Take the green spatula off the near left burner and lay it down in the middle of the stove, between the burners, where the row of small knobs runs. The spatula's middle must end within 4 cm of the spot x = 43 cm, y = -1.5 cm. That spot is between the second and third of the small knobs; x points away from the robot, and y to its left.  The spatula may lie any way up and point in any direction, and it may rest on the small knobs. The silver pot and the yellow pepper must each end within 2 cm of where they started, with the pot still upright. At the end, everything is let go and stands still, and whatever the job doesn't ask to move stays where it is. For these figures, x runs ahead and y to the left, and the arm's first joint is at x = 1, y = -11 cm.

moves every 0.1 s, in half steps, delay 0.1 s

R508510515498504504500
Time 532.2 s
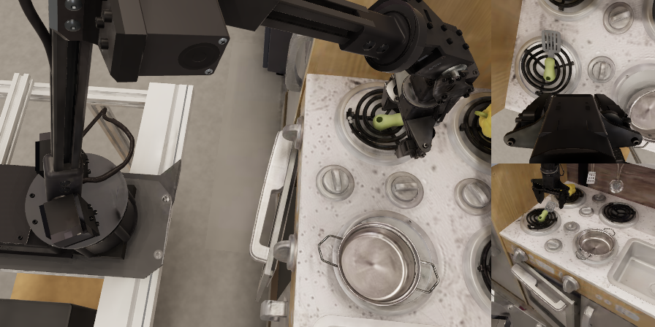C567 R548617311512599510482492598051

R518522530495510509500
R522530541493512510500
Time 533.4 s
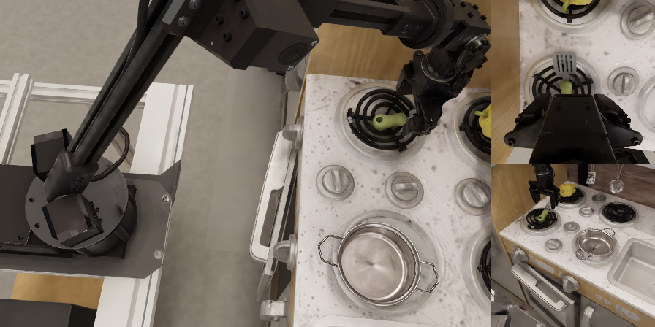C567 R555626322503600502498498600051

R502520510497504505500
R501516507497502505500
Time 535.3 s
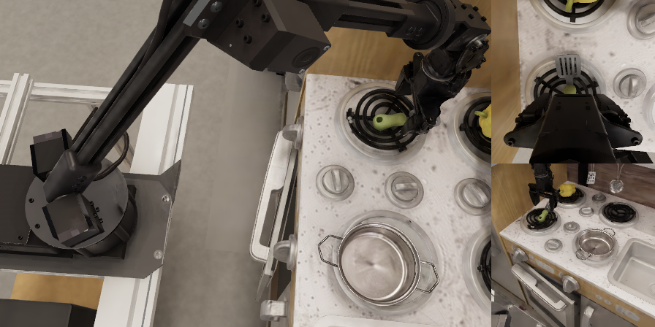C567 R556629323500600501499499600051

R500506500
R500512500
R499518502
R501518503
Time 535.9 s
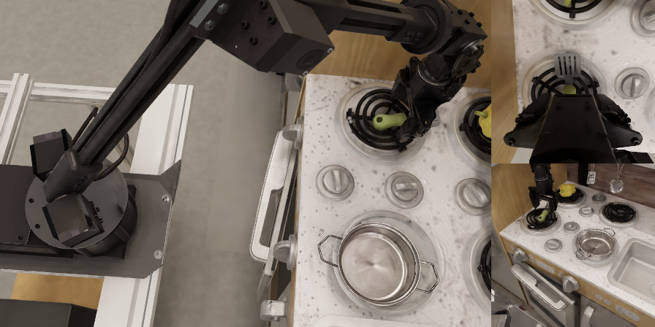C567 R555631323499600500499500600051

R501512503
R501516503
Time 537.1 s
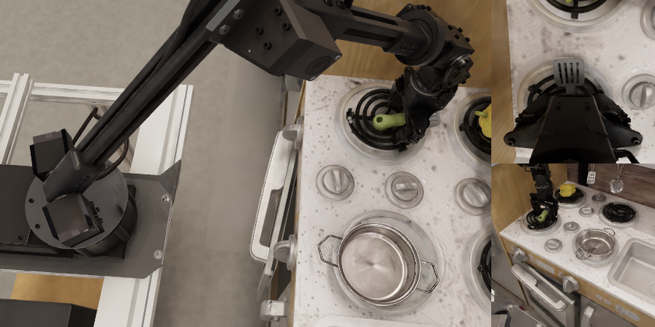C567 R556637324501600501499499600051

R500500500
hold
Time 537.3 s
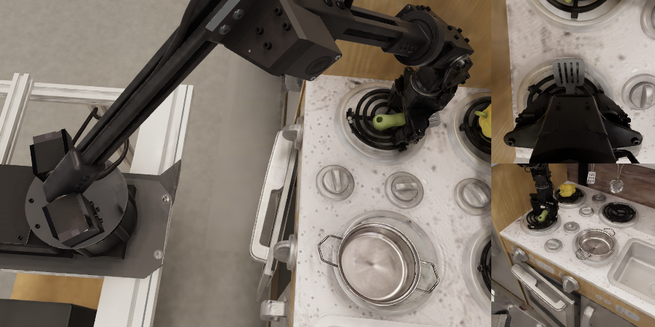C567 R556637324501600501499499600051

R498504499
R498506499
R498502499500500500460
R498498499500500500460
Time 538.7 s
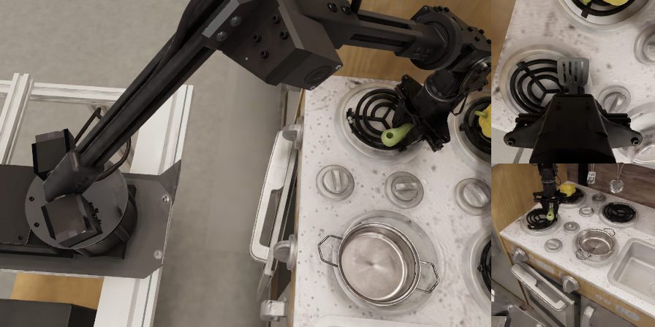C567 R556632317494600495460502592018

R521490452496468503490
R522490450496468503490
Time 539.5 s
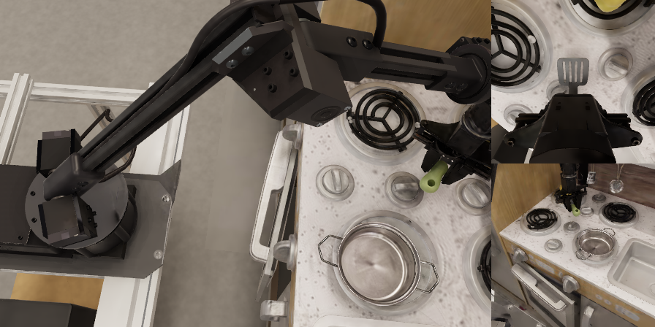C567 R564629301495599487418503557018

R515520454495468504490
R512524461495470504490
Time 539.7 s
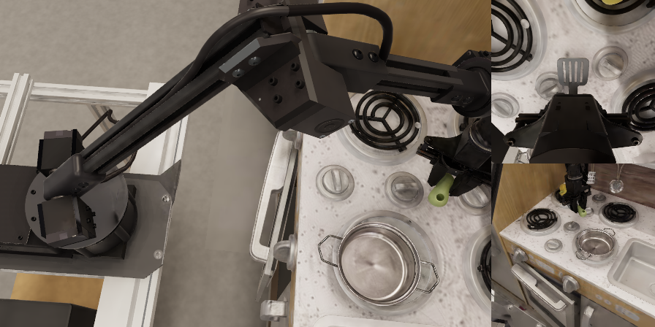C567 R565630297495599485411502545018

R507518474498482504490
R505520482499492502490
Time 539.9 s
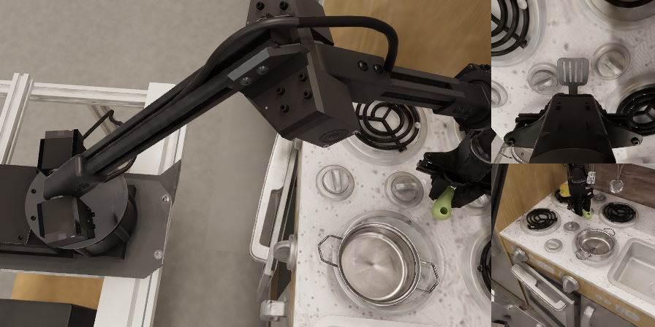C567 R565633294494598483407500536018

R507522488500492500490
R505522491501494498490
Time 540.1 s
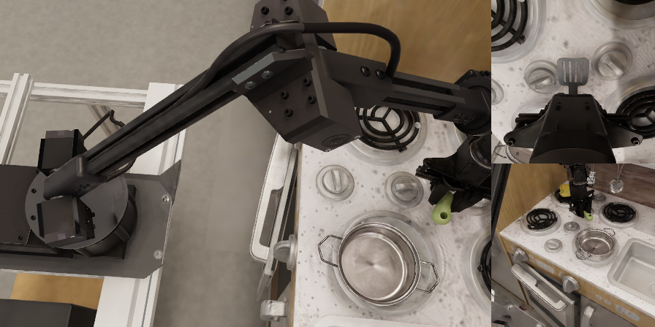C567 R566634294493598482406500533018

R505520491501494498490
R503518490
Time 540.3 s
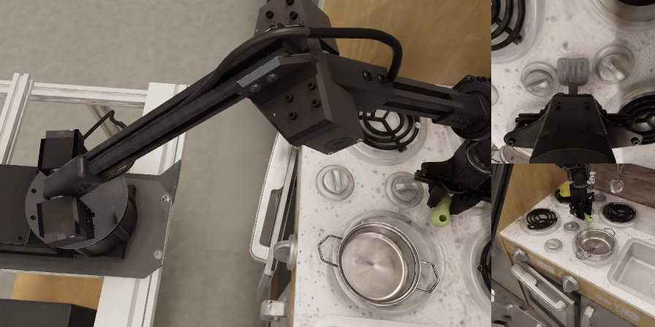C567 R566636293494598483405500531018

R503518490500496500490
R503518490499496502490
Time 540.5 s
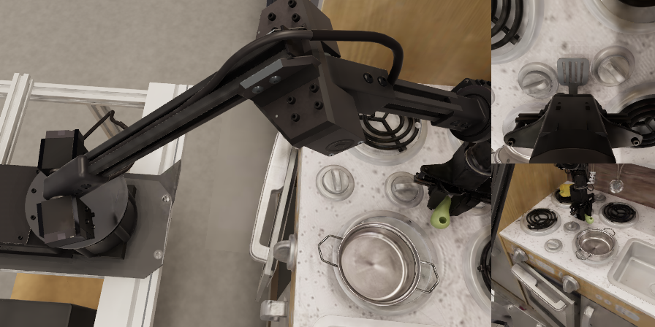C567 R566637293495598482404500530018

R502518492500496500490
R502510492
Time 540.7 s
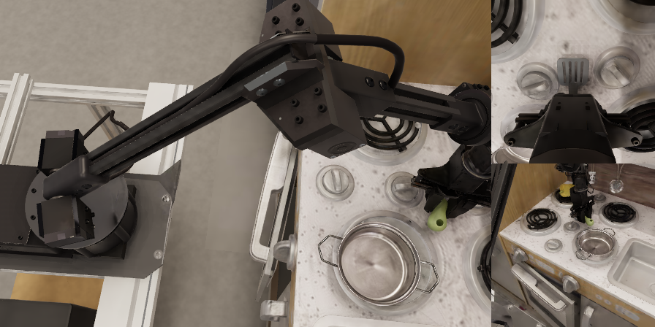C567 R566639293494598482404499528018

R504502493
R502502492
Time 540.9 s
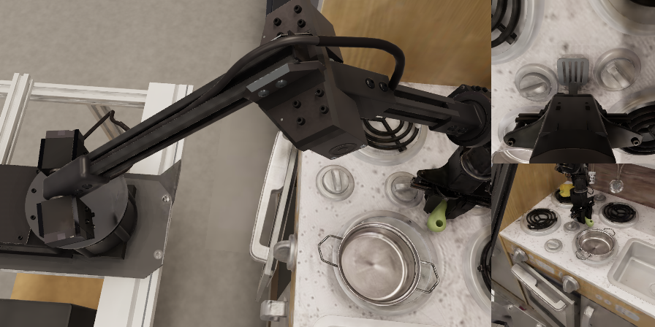C567 R566640293494598482404499528018

R502502492
R504502493
R504502493
R502502492
R502502492
R502502492
R504502493
R504502493
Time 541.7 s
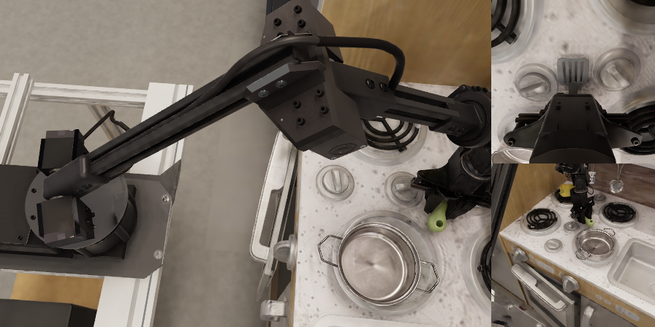C567 R566640293494598482404500528018

R501502494
R501502494
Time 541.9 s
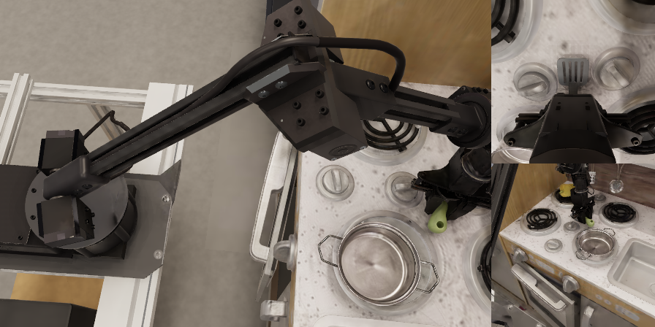C567 R566640293495598482404500528018

R502500496
R502500496
R500502496
R500502496
R502502496
R502502496
R500502496
R500502496
R500502496
R502502496
R502502496
R500500496
hold
R502502496500500500517
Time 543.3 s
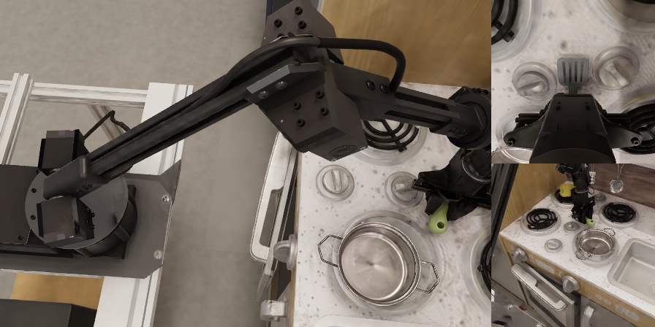C567 R566640292495598482404500528018

R502500496500500500517
R499502497500500500513
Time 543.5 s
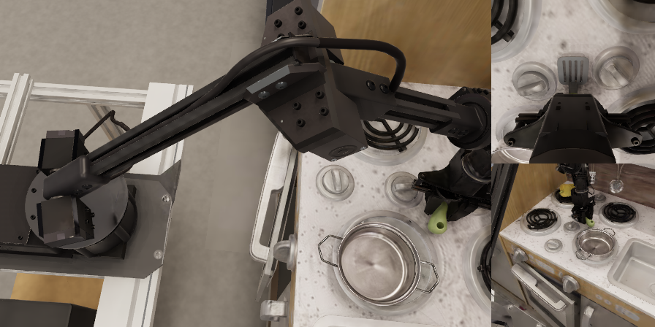C567 R566640292495598482404500528026

hold
hold
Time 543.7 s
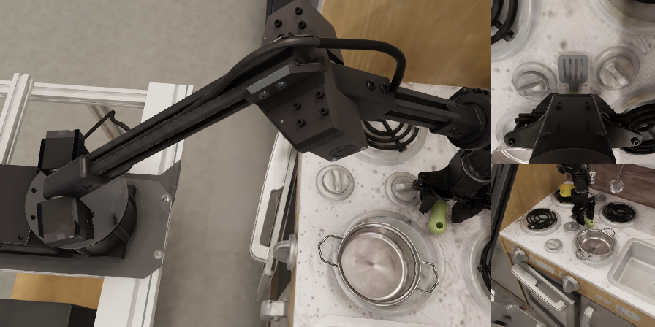C567 R566640292495598482404500528033

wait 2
R502476496
R501450498
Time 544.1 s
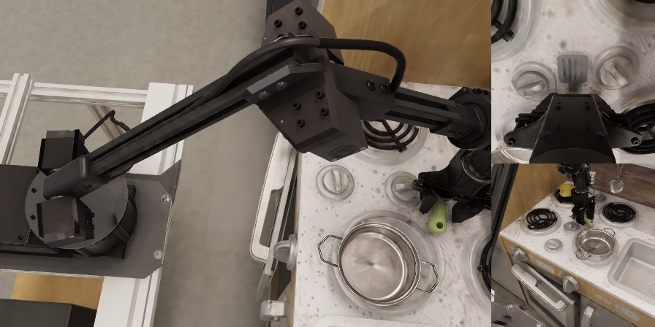C567 R567640292495598482404500527034

R499418497
R502386501
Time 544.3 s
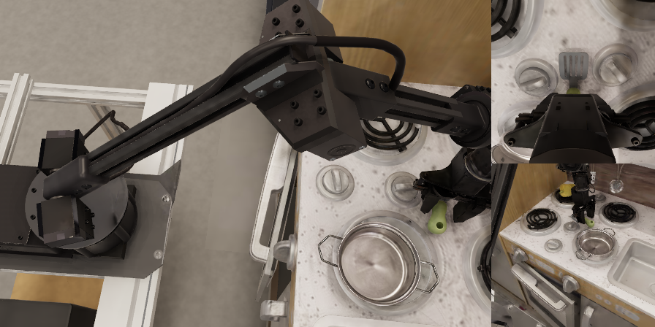C567 R566636292494598482404499527034

R504422502
R506466501
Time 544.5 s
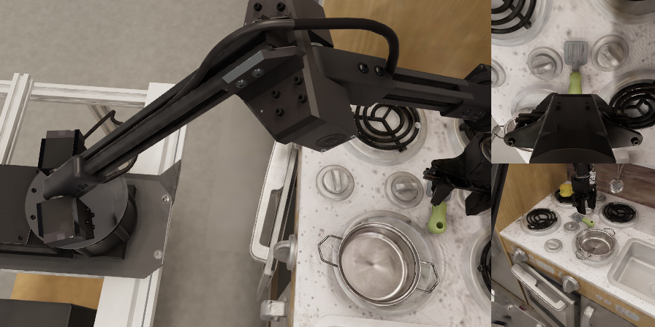C567 R566626292494598481404499527034

R499490502
R498496504
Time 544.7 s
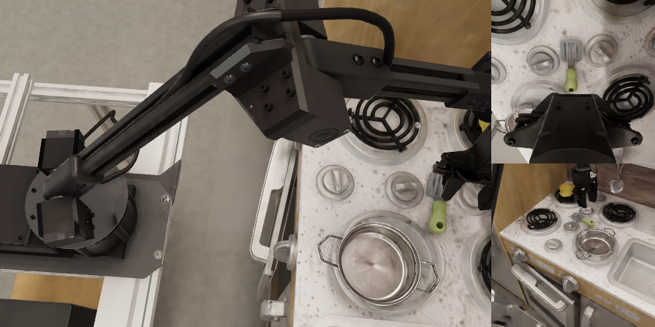C567 R567623292496598481404501527034

R499496502
hold
R499496502
R498496504
R496496503
R497496501
R499496502
hold
hold
R497496501
R497496501
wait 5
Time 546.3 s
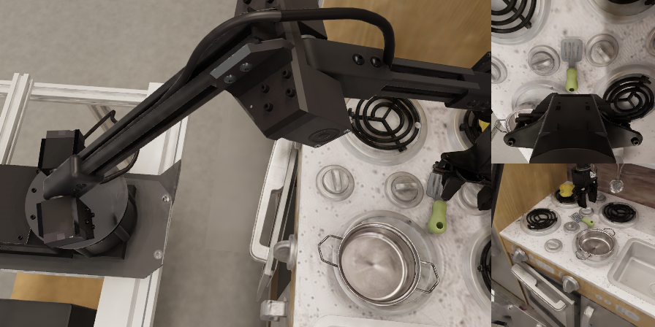C567 R567623292496598481404501527034

hold
hold
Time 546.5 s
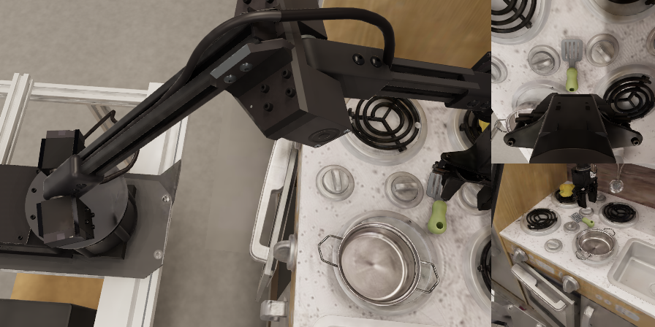C567 R567623292495598481404501527034

hold
hold
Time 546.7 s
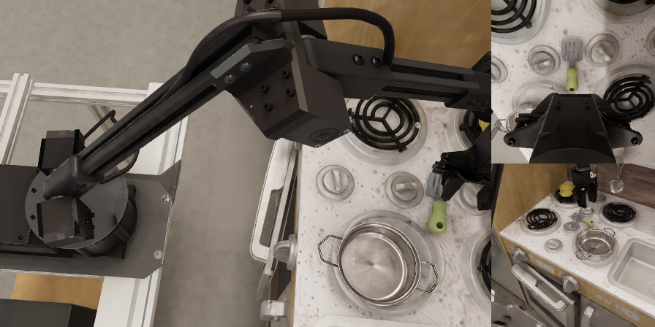C567 R567623292495598481404501527034

hold
hold
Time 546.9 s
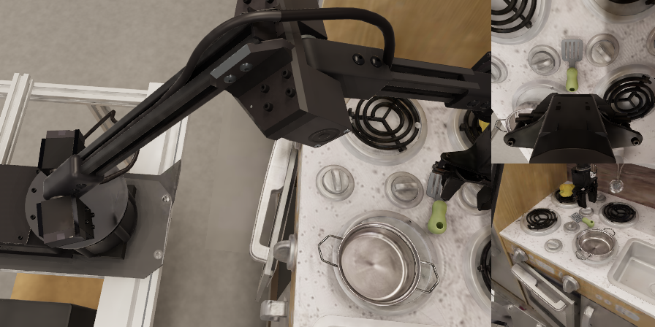C567 R567623292495598481404501527034

done
